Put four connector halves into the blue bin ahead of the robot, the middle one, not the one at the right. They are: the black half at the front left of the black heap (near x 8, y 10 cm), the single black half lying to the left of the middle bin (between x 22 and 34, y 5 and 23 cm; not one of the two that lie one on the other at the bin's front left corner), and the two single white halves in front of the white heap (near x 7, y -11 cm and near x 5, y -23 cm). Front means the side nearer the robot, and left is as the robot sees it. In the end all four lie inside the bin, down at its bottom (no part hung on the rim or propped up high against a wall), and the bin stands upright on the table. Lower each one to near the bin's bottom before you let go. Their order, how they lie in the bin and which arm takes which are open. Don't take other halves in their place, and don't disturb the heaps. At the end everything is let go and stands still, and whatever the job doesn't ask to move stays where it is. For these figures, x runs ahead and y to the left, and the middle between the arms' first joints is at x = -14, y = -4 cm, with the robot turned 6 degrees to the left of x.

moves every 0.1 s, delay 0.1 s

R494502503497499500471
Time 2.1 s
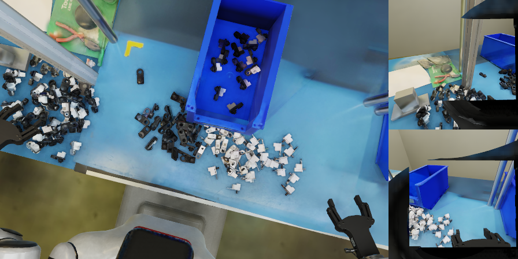C588 R595705213490560579599501513062e562684140 L395703268550556566580499441062e389687188

R488504506494499501471
R473508513486496501483
R462512518480495501500e520491507
R455513522477493500500e531485515
R454513522476493500500
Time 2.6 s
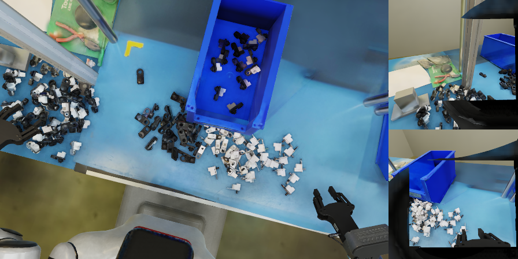C588 R579711220483579558598510516034e569681148 L395703268550556566580499441062e389687188

R452512522476492498500
R451511522477493497500
R448509519481494495500e523478568
R445509517484495494500e511477569
R446509511487496493500
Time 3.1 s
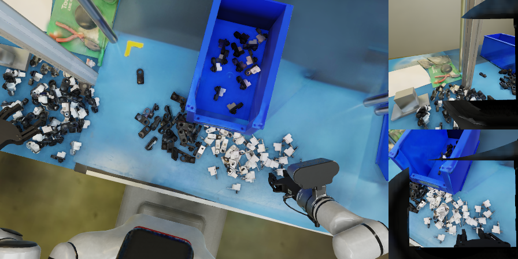C588 R551718228482596519597514518034e579674177 L395703268550556566580499441062e389687188

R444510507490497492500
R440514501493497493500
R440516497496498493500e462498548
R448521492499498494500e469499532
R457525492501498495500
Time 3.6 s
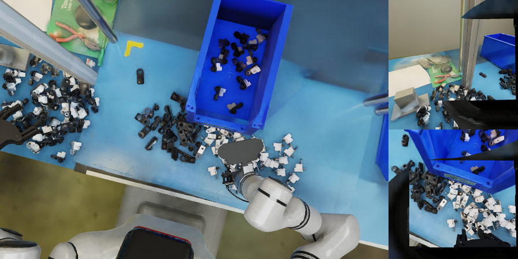C588 R526726228495600507599504517034e569672203 L395703268550556566580499441062e389687188

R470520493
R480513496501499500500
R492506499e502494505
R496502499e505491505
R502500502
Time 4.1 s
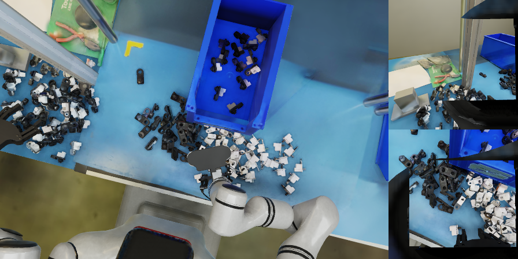C588 R515733226498600508598500518034e560674208 L395703268550556566580499441062e389687188

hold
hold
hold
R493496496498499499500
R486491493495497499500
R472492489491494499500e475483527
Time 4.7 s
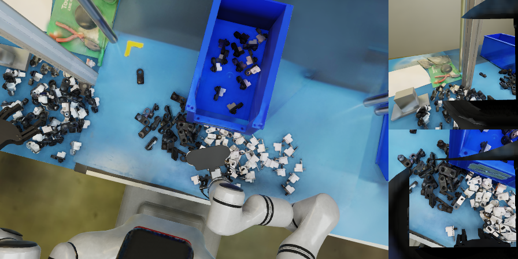C588 R513731224499600505598500519034e558672211 L395703268550556566580499441062e389687188

R466495485487493497500e468479530 Le497497492
R474508489491494498500 L507502499497501501467e496496492
R486521492496496500500 L513504498494501503467
R495521495 L531509498487504506479
R498517497e505496501 L546514497480506508495
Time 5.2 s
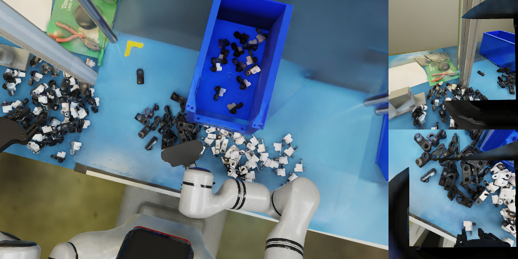C588 R503736220502600492596500526034e550669217 L400705267549562561580496440032e387685188

R499512498e506492504 L554515496478508510500
R501507501 L556515496477508511500e478481550
R500503501500500500466 L557514495479508512500e484476560
R500501500500500500466 L554512496482507513500
R500500500500500500480 L555512492485505512500
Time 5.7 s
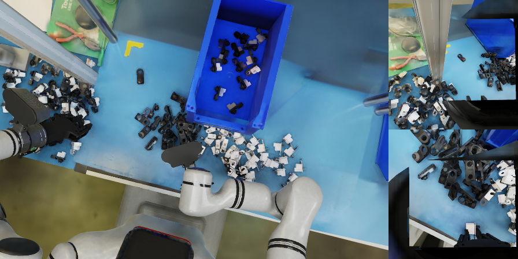C588 R503740219502600491596500527017e551668218 L433716262539590518575480437030e385679214

R500500500500500500484 L557511489488504512500e532486564
R499496500500500500484 L558514484492503512500e540488554
R499491500500500500484e500490506 L555516485495501512500
R499482500e500485509 L550522483496501509500
R501476501 L546527482497501507500
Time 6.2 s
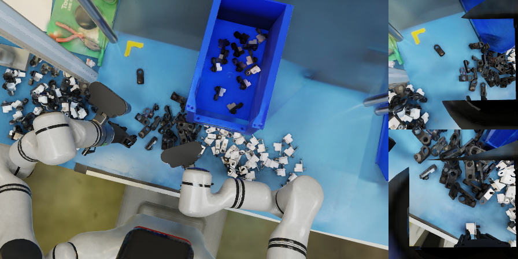C588 R503737219502600491596501526017e551665219 L460725254518598502578487439030e402675240

R501476502 L531522487498500504500e524498510
R501479501 L520515492499501502500e508492509
R500488501 L506506500
R500496500e501493503 L502501501
Re501495502
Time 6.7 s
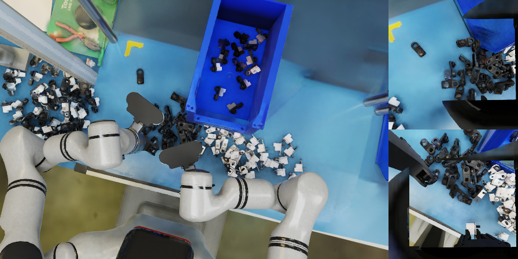C588 R503729219502600491596501527017e551660222 L468732250513599500579490439030e412675244

hold
hold
hold
R503496505503500501490
R506492510505500502490
R512483525508501503490 L500506499502500502500
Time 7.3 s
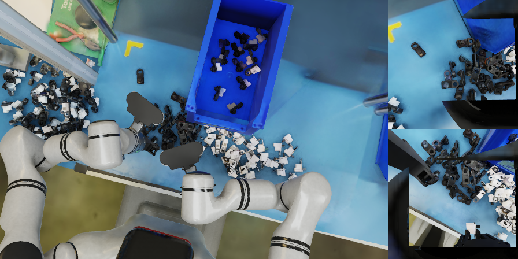C588 R503727220501600494596501527017e553658222 L469732250513599500579490439030e412675244

R516476536511500504490 L501511498504500504500e503496504
R518472545513500504490 L503513497502500502500e501496504
R518471549513500504490e527476495 L503513502
R516473553512501504490e522479495 L500512502
R516475555511501503490 L501509499
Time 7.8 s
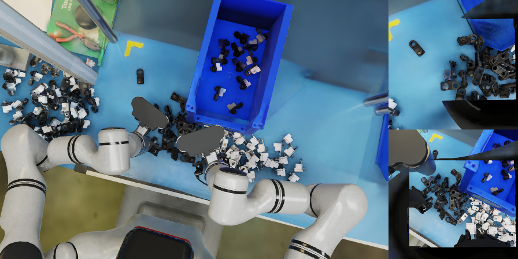C588 R511714241493599514596502529017e564650220 L469738250510599504579494439030e413674244

R515482557511501503490 L501505499500500500471
R514488558511501503490 L501501499500501500471
R514500558511501503490 L501500499500501500484
R513509557511501504490 L501500499500500500493
R511524552511502503490e501528490 L501495499500500500493
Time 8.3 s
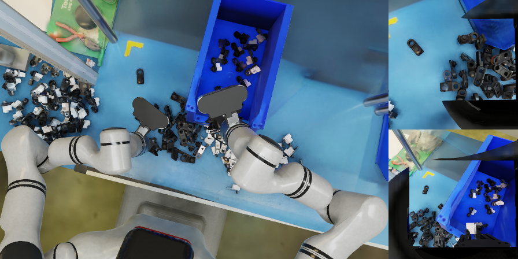C588 R518709271488593534595502530017e569648217 L469740250510599504579494439008e412675244

R506534547511501503490e496535489 L501491499500500500493
R498545537509501503490 L501482500
R494548533509502503490 L500476500e504483514
R491544521507501502490 L500476500e503481515
R493537513505501502490 L499478502
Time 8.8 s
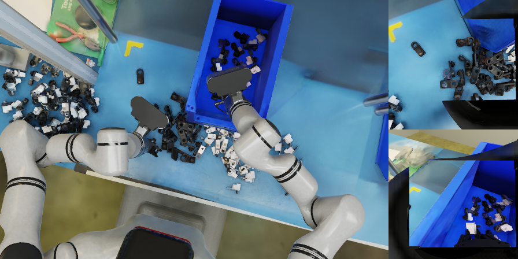C588 R519729294485584553596500527017e567664212 L469731249510599503579494440008e414671247

R495524506503500501490 L499487501
R497515502502500501490 L500496500
R498506501501500501514e496509496 Le497489506
R500503499500500500512 Le496487507
R499500499500500500509 L500498502
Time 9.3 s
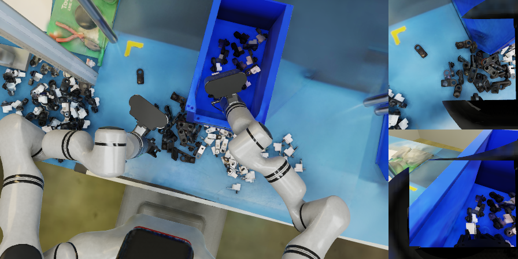C588 R518736296484582556596500527022e564670209 L469728249510599503579494439008e414666250

hold
hold
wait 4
R501493498498501500500
R502485496497501499500
R505466488494502499500
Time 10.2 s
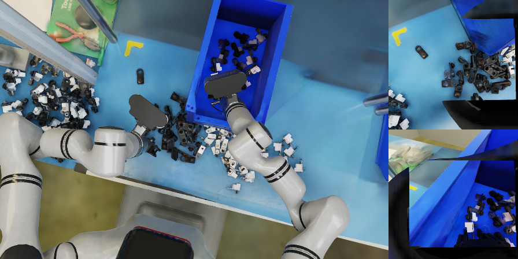C588 R518735295485583554597501526027e564669210 L469728249510599504579494439008e413665251

R509454478491504498500
R508451467490505497500 Le498494503
R505455456487505496500 Le498493504
R499466448486507496513e488480517
R493474443486509495513e481486517
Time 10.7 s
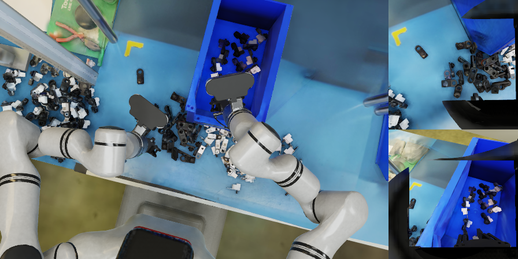C588 R520712275494593536599502514032e565657217 L469728249510599504579494439008e414663252

R493493437485510496507 L505495500
R498503437486510498500 L510490500500501499493
R509515437486510499500 L524478501500502497493
R517522440486510500500e519510485 L534468502500502496493
R522528443487510501500e529511477 L543461503500503495493
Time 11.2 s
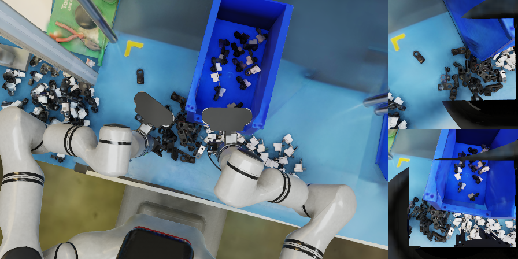C588 R520713245501599513600500496040e562657218 L476722250512599503579492439008e419659254

R525529446488510502500 L545458503500504495493
R522533451489509502500 L546457505500504494493e532465508
R520537456490509501500 L546457506500504494493e531464505
R513528471493506501500e522503475 L546461517502503495493
R508519483496503501500e518493485 L546467523502503495493
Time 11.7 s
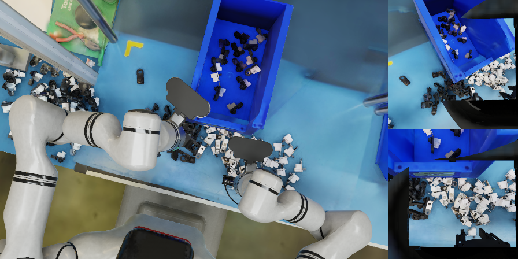C588 R531731219498600492598500480040e574666204 L501699255522597502574484434008e437643257

R506508495 L542485534504502496493
R503502498 L539500543505501498493
L534520542507500500493
L532531538508501501493
Re504491503 L528544529508501501493
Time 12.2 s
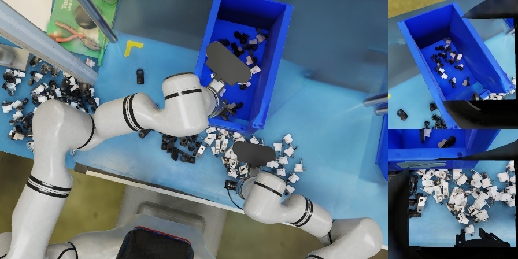C588 R532733217498600492598500478040e577664201 L521702276525596512572489431008e450638253

Re505490503 L527549524509500501493
L523555514509501500493
L520557509509501498493
L512552503506501497493
L507544501505501497493
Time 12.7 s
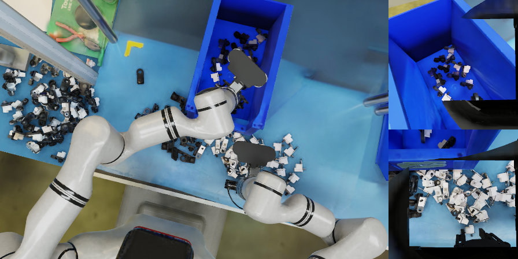C588 R532733218498600492598500478040e578662201 L531728286527592527572499431008e458649247

L504528500503501498493
L502517498501501499493
L501507500501500499514
L499503499500500500512
Re502495502 L500500499500501500509
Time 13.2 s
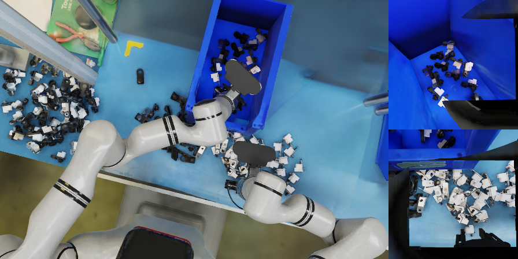C588 R532733218498600492598500478040e579662201 L532736286530591530572500430014e457655246

Re502495502
hold
hold
hold
R500506500 L499493499500499501500
R501512499500498500500 L498485500499497501500
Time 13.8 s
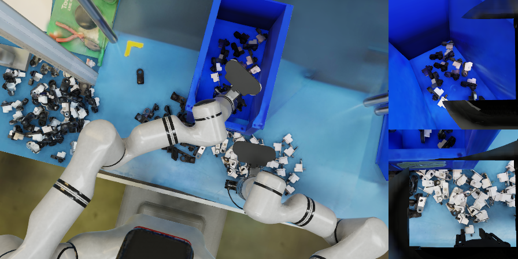C588 R532734218498600492598500478040e579662201 L531735286529591530572501430019e458653246

R500515498 L497467501499495501500
R499515498 L494454501499493503500
R499512499 L491443503499491503500
R499509499 L487440503498490503500
R499505500500499500460 L482440505498490503519
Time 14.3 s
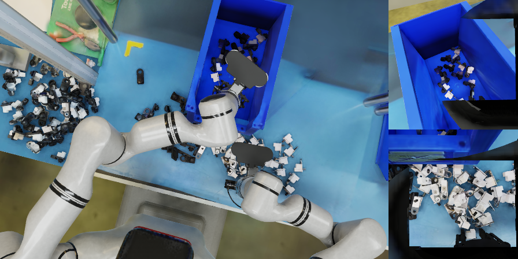C588 R533740217498600492598500480040e579664199 L527712286520593530581502441019e459641248

R499502499500499500460 L479441506498490502519
R499500500500500500475 L469446508497489502512
R499500500500500500480 L462451510497488501500
R499496500500500500480 L451468513497487501500
R499491500500500500480 L444482514497488501500
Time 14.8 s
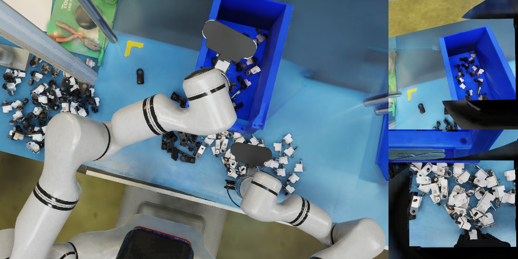C588 R532740217499600492598500480022e579664200 L510687289512595528591502458037e453628251

R499482501 L439502515496488501500
R501476501 L441514515496488501500
R501477501 L446530512496488502500
R501479500 L452538511497488501500e466532507
R501488500 L457545509497489501500e471536503
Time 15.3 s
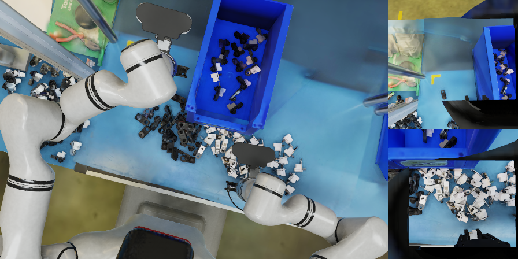C588 R532729217498600492598500480022e579660202 L482696296504597524597502477037e435635258

R501496501 L460550507497489502500
L466553505497490502500
L468553505497490502500
L473551504497490501500
Re503494500 L477549503497491501500
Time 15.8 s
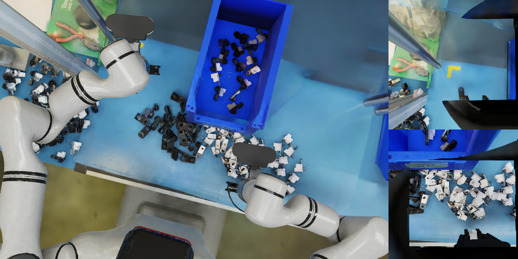C588 R532728217498600492598500480022e579659203 L465720300497598520600504494037e425649258

Re503493500 L487535501498494501500
L493522500498497501500
L499510500
L499504500
hold
